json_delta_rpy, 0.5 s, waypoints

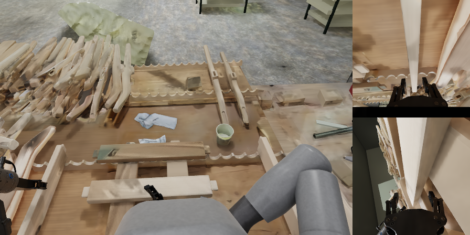R 374 93 94, 77 56 -31, -35 -3 -94, 71. L 405 448 133, 48 0 -88, -1 100 0, 41. Camera -45 20 790, 76 -3 -65, -4 -100 0

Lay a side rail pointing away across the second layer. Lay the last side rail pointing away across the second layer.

{"right": {"position": {"x": -12.9, "y": -3.9, "z": 14.9}, "rotation": {"roll": 0.8, "pitch": 28.2, "yaw": -12.1}, "grip": 0.89}, "left": {"position": {"x": 0.0, "y": -0.1, "z": 0.0}, "grip": 0.55}}
